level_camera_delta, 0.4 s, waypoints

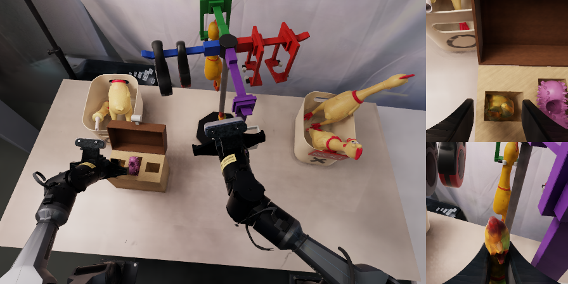R 37 530 313, -14 34 93, 98 -10 18, 11. L -305 739 290, 6 82 57, 100 0 -10, 45. Camera 902, 2 90 44, 100 -2 0

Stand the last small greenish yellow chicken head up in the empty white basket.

R504509498501500498489 L501509501501501501501
